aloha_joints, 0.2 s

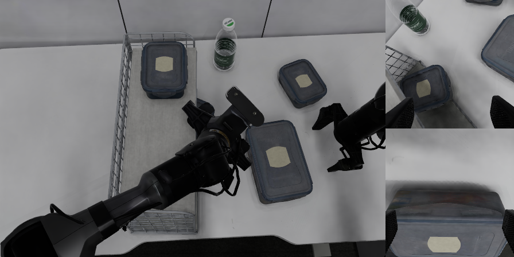R joints -7 107 -72 19 67 64, 335 -290 107, -5 32 -95, -99 -17 -1, 99. L joints -60 104 -90 34 53 -23, 338 -36 229, 60 -18 -78, -64 -69 -33, 71. Camera 20 30 937, 41 -1 -91, -3 -100 0
[-1.042, 1.821, -1.577, 0.589, 0.921, -0.393, 0.71, -0.129, 1.876, -1.265, 0.325, 1.171, 1.108, 1.00]

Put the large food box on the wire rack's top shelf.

[-1.066, 1.966, -1.600, 0.418, 0.817, -0.032, 0.71, -0.129, 1.876, -1.265, 0.325, 1.171, 1.108, 1.00]
